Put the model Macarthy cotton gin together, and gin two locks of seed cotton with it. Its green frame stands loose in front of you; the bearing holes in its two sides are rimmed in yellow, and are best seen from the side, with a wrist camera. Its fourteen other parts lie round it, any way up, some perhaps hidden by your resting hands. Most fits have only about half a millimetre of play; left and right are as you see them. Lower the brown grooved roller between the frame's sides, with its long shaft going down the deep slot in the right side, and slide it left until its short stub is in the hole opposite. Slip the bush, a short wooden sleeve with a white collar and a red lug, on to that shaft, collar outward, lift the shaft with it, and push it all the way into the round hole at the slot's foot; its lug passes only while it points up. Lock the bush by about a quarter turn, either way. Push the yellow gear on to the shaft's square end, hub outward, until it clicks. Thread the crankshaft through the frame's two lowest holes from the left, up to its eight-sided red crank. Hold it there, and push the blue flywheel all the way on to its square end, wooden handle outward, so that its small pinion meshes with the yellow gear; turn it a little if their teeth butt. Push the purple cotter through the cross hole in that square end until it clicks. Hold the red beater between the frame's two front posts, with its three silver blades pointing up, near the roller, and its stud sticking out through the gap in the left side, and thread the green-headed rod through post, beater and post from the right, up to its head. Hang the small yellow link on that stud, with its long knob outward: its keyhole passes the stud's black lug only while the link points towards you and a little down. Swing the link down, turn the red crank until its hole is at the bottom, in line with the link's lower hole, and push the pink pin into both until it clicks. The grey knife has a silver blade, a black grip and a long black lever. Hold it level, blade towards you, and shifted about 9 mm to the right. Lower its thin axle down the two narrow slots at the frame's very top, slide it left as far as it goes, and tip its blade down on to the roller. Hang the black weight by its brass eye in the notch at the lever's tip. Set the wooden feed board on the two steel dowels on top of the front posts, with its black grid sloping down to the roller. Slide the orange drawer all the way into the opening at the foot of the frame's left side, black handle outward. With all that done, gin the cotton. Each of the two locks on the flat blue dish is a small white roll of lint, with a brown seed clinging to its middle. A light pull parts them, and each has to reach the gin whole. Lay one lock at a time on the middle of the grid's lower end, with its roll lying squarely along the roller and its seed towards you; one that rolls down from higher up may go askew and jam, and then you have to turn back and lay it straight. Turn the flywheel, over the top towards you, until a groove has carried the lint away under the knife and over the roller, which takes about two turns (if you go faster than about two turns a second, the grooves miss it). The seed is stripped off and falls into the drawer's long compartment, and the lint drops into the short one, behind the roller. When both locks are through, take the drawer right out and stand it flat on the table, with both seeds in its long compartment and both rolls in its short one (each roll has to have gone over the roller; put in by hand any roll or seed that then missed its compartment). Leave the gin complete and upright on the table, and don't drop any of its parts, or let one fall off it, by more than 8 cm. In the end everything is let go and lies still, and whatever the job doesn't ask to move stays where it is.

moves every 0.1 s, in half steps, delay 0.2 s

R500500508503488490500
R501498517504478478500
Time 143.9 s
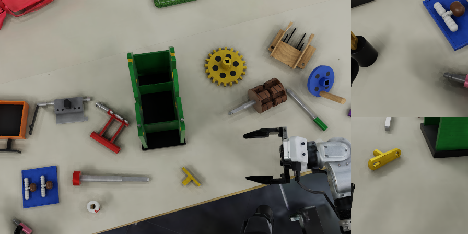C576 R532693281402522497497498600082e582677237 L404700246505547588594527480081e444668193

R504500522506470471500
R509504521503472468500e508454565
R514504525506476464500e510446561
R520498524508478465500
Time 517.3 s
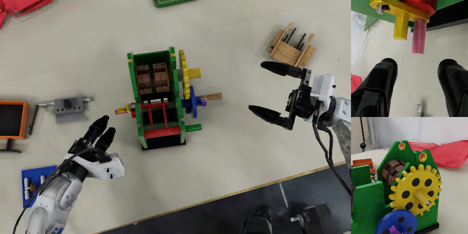C576 R532658308405490529529501596080e585666249 L461692298541532585523587456036e441668214

L439500495502454471500
L438500493501454473500
L438500491499454473500
L439502489498456472500
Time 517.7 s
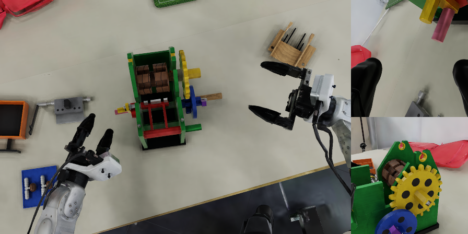C576 R532658308405490529529501596080e585666249 L456690297526519595551580470049e443671209

L441502489496458470500
L441504487494460469500
L446508487490460468500
L448512485487462467500
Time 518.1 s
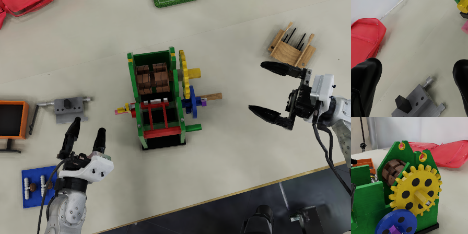C576 R532658308405490529529501596080e585666249 L451687296510513599571568484049e445674205

L452516484485466465500
L455520483481468463500
L457524483477472464500
L457528483475474464500
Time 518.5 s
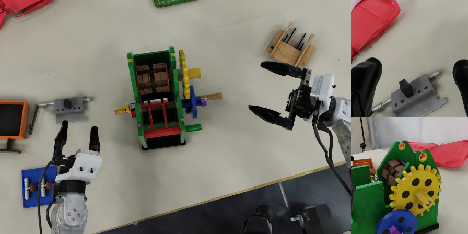C576 R532658308405490529529501596080e585666249 L446686295497514599587549495049e446675204

L456530481471476465500e504504501
L456530481469478464500
L458524480468482466500
L462524479469486470500
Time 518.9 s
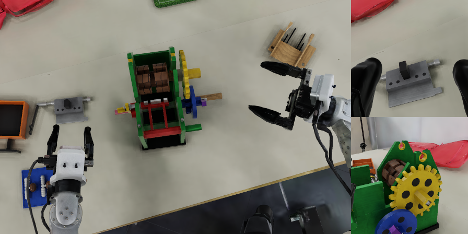C576 R532658308405490529529501596080e585666249 L442687294491525596596527502049e447676204

L467522478472490475500
L469522479475490478500
L469524479474490480500
L469524477474490480500
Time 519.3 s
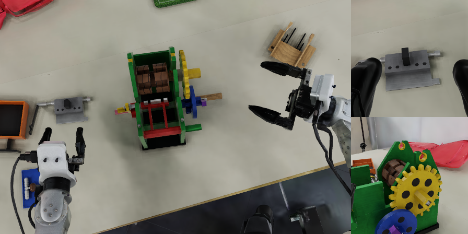C576 R532658308405490529529501596080e585666249 L439686293492536593599510505049e446675206

L471522477476492483500
L476524481480494490500
L480524482484496498500
L484524483485496500500
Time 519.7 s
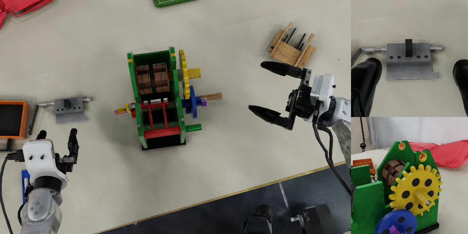C576 R532658308405490529529501596080e585666249 L436686292494542590600499507049e445674208

L484522485487496501500
L484524485487496502500
L484522485487496502500
L489518487489496501500
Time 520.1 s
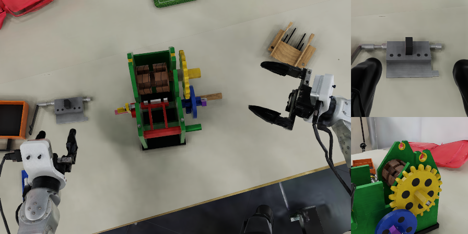C576 R532658308405490529529501596080e585666249 L436686291494543590600499507049e444674208

L492512491494496500500
L495506495
hold
hold
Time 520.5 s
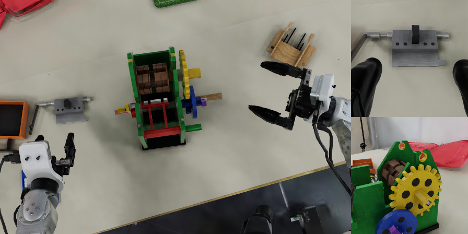C576 R532658308405490529529501596080e585666249 L434689290493547588600500509049e444673207

hold
hold
L500514523500500500478
L499530546498498501478
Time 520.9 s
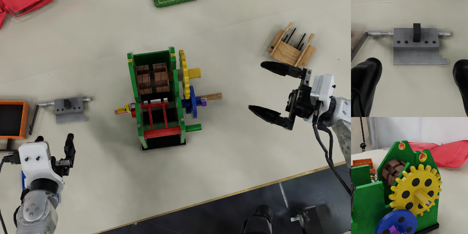C576 R532658308405490529529501596080e585666249 L434689289492547588600500509049e444673209

L499544562497496503487
L497554562495496505500
L495552561496496505500
L497548555496498505500
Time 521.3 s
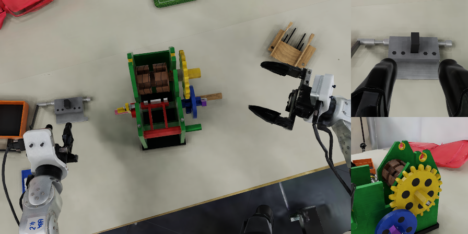C576 R532658308405490529529501596080e585666249 L434694299491548587599499511028e446675215

L497536539
L497528532
L499522531
L501518532
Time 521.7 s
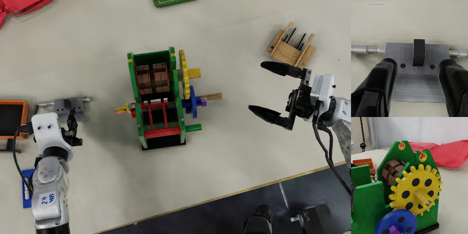C576 R532658308405490529529501596080e585666249 L433701306489549586599499513028e448675223

L501516525499500504500
L502510523
L503506520
L503504518
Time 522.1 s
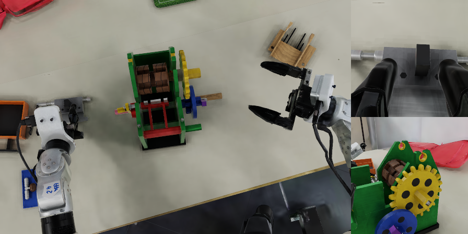C576 R532658308405490529529501596080e585666249 L433704310488550586599499514028e450675228

L506504516
L507504519501504504500
L507504519501504504500
L508500515501504504500
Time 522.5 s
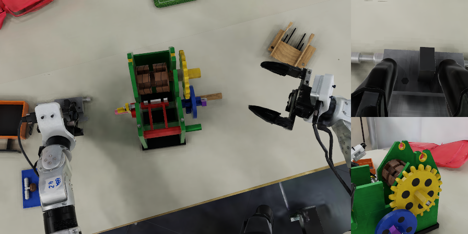C576 R532658308405490529529501596080e585666249 L432706312487550586599499515028e451675230

L507498510501504504500
L510494509503506503500
L509492511503506503500
L509492511503506503500
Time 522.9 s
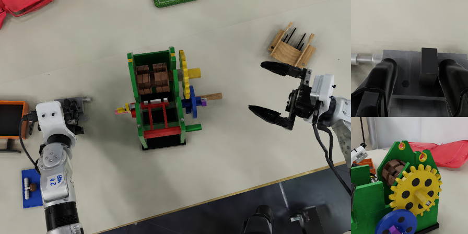C576 R532658308405490529529501596080e585666249 L432708313487550585599500515028e452675231

L510494509
L509494507
L505494504
L505494504
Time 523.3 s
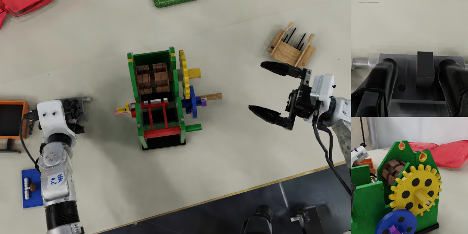C576 R532658308405490529529501596080e585666249 L433707313488550586599500513028e452674232

L503496503
hold
hold
hold
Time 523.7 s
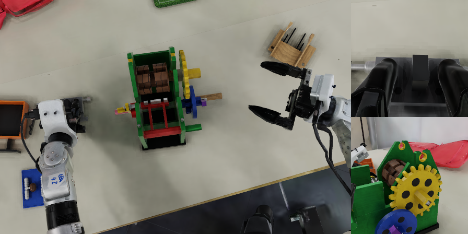C576 R532658308405490529529501596080e585666249 L433706314489549586599501512028e452674232

hold
L500500500500500500472
L498500499500498500472
L498500499500498500486
L500500500500500500491
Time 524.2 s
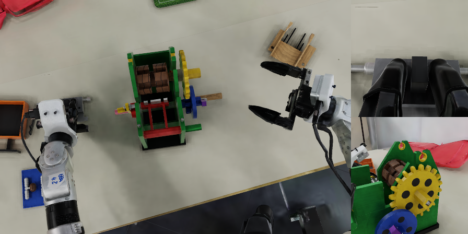C576 R532658308405490529529501596080e585666249 L433706314489549586599501512010e452674232

L500500500498500499490
L500500500498500499490
L498492499
L498482499
L500456500
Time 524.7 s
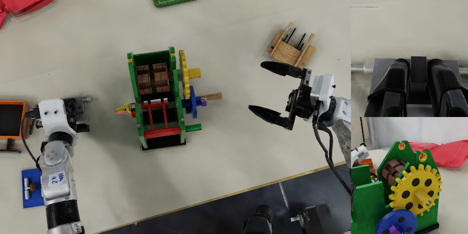C576 R532658308405490529529501596080e585666249 L433706314489550586599501512010e451674232

L498436501
L499448502
L501472502
L500492500
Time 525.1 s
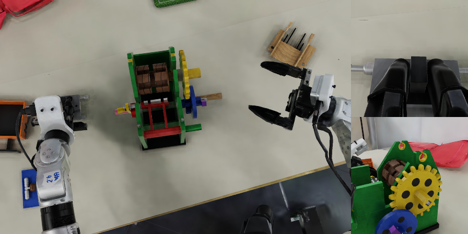C576 R532658308405490529529501596080e585666249 L433699314489550586599502512010e450673231

L498492501
L498492501
L496494501
L498494501
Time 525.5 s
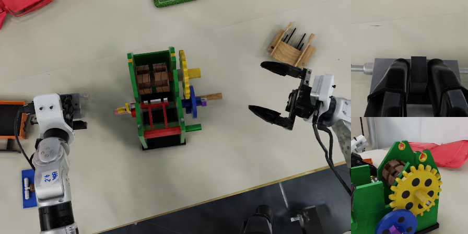C576 R532658308405490529529501596080e585666249 L433699314489550586599502512010e450672231

L498496501
hold
hold
hold
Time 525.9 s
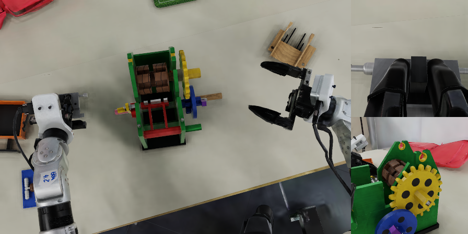C576 R532658308405490529529501596080e585666249 L433698314489550586599501512010e449672232

hold
L509474507505496497490
L518448516508492494490
L540416520511490491490
L555400520509490490490
L566394510509494492490
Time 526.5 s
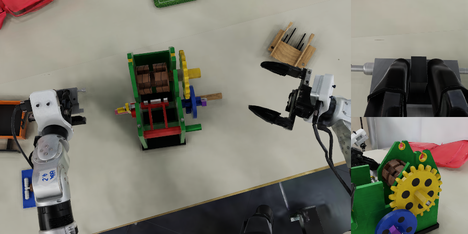C576 R532658308405490529529501596080e585666249 L434692316487547587599499516010e450671233

L570396501505498495490
L574402494504502499490
L576402490505504504490
L581410492504502501490
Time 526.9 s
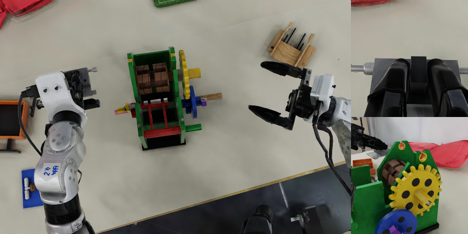C576 R532658308405490529529501596080e585666249 L445672319485541590598493520010e454669240

L588418496502500499490
L586452504
L579482508495500503490e550484529
L575500513492500506490e538488519
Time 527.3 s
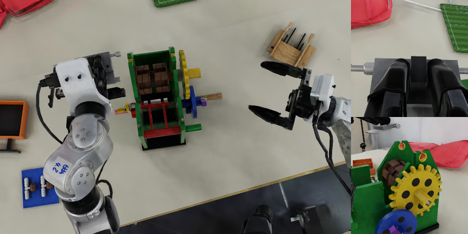C576 R532658308405490529529501596080e585666249 L462653319486537592598490518010e464664250

L587506517493506509490
L587512515495508511490
L571514512499506512490
L555510510499504512490
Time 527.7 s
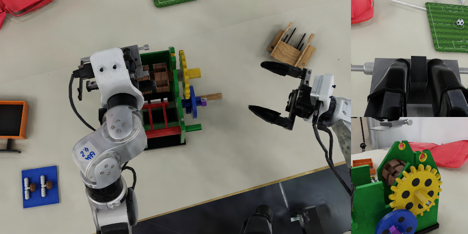C576 R532658308405490529529501596080e585666249 L475653321487539591598493517010e471662253

L542512506501502511490
L538514505499504510490e506502500
L532512503500502508490e501504498
L529514502498504508490
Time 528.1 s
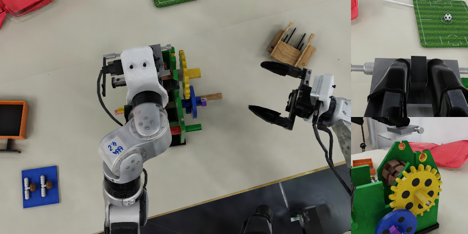C576 R532658308405490529529501596080e585666249 L482654323486538592599497516010e475663254

L533514501498506506490
L523514500499504504490
L515518500
L511520499
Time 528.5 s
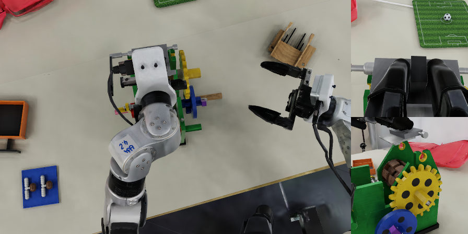C576 R532658308405490529529501596080e585666249 L485655323485537592599499516010e474663254

L509520498
L508512500
L508508500
L506504500
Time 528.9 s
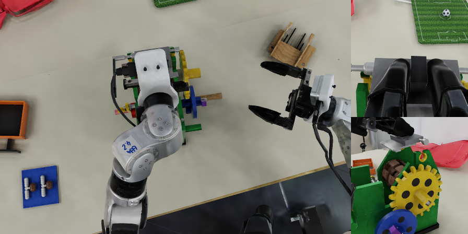C576 R532658308405490529529501596080e585666249 L486658323486538591599499516010e475664253

L506506500
L506506500
L506506500
L504504499
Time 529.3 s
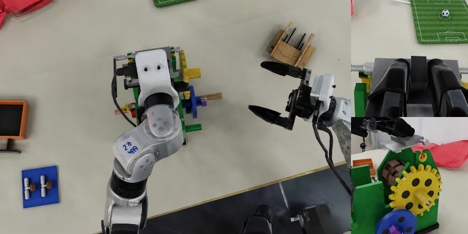C576 R532658308405490529529501596080e585666249 L486658323486538592599499516010e475664253

L502504499
hold
hold
hold
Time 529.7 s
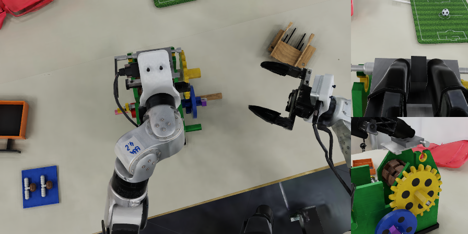C576 R532658308405490529529501596080e585666249 L486659323486538591599500515010e475665253

hold
L500502500
hold
L500504500502502501490
L498504499
L498506499
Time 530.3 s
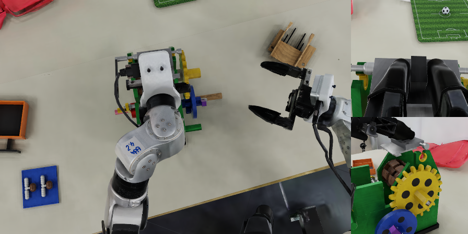C576 R532658308405490529529501596080e585666249 L486659323486538591599501515010e475665253

L498504499
L498506501
L498510501
L498512501
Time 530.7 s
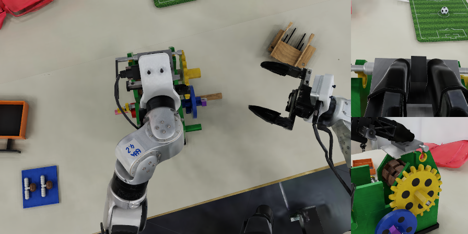C576 R532658308405490529529501596080e585666249 L486660323487537592599500514010e474666252

L496516499
L496518499
L496520499
L496520499
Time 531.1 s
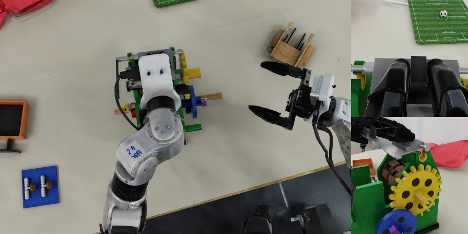C576 R532658308405490529529501596080e585666249 L486660323487535593599499514010e474667252

L496520499495500503490
L496520499493500502490
L496520499493498502490
L497520497493498502490
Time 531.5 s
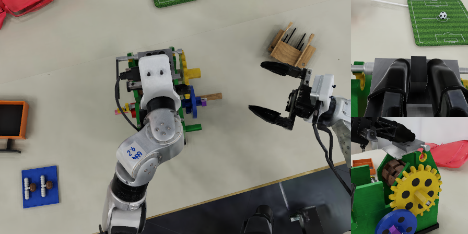C576 R532658308405490529529501596080e585666249 L487660323487534593599499514010e474667252

L499518498493500502490
L499516498
L499518498494500500490
L499518498
L499516498
L499516498
L499516498
L499516498
L501516498
L499516498
L498508499
L501502498495502503490
L498496499495500503490
L498488499
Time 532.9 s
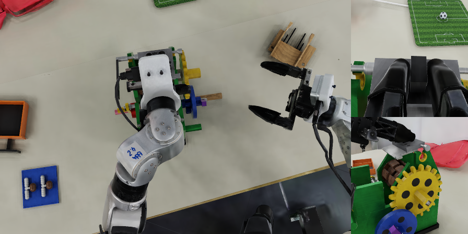C576 R532658308405490529529501596080e585666249 L487660323487535593599500514010e474667252

L498490499
L498492499
L498492499
L500492500
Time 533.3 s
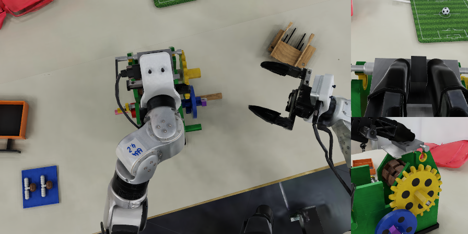C576 R532658308405490529529501596080e585666249 L486660323486537592599502515010e474666253

L500492500
L504486501
L503486503504502495490
L501488502
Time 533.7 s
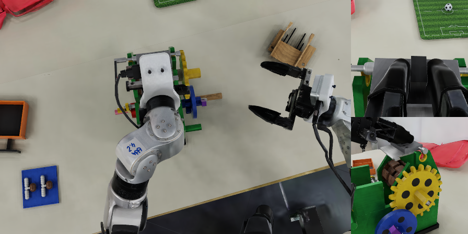C576 R532658308405490529529501596080e585666249 L486661323485538591599503515010e474665253

L502490501
L500496500
hold
L502496501
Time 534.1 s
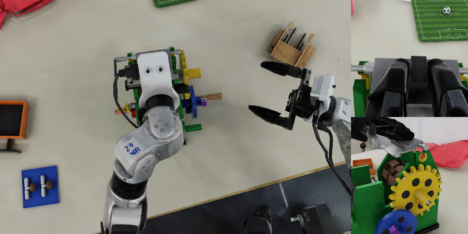C576 R532658308405490529529501596080e585666249 L486659323486538591599501515010e474665253

hold
hold
hold
hold
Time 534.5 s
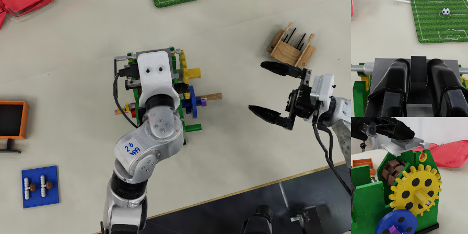C576 R532658308405490529529501596080e585666249 L486659323486537592599501515010e474665253

L498502499
hold
L498504499
L500510500
L500512500498500501490
L500512500
L499510502
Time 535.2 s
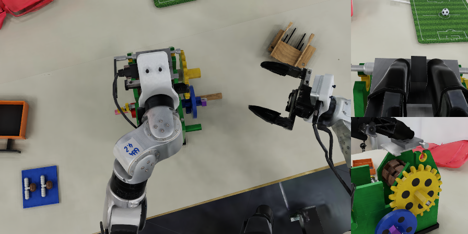C576 R532658308405490529529501596080e585666249 L486659323487537592599501514010e474665253

L497508503
L499508504
L499506502
L501504498
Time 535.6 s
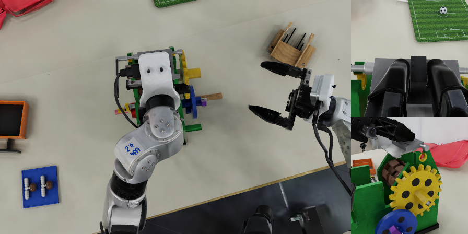C576 R532658308405490529529501596080e585666249 L486660323487538592599500514010e474665253

L501504496
L502504494
L500506494
L495506495
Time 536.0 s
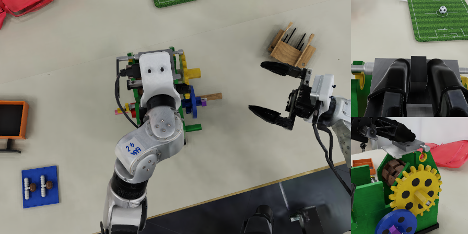C576 R532658308405490529529501596080e585666249 L487660323487538592599501514010e474665253

L493506496
L492506498
L492506500
L495506503
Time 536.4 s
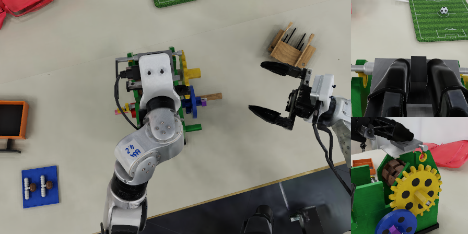C576 R532658308405490529529501596080e585666249 L486660322487537592599501514010e474666252

L496506505
L498506506
L500504508
L503502505
